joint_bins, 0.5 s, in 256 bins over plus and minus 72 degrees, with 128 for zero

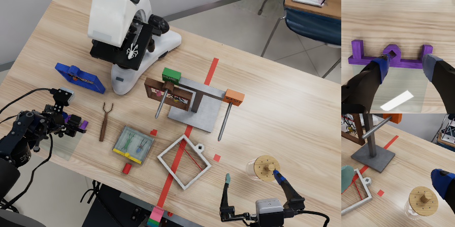R joints -42 30 13 116 17 22 9, 245 -168 227, 85 42 -32, 48 -87 12, 99. L joints 2 -48 11 67 -48 -7 38, 225 357 36, 33 1 -94, 1 -100 0, 42. Camera 160 -3 820, 25 10 -96, 38 -93 0

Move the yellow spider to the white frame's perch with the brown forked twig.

128 128 128 128 128 128 128 253 160 141 121 148 138 143 82 88
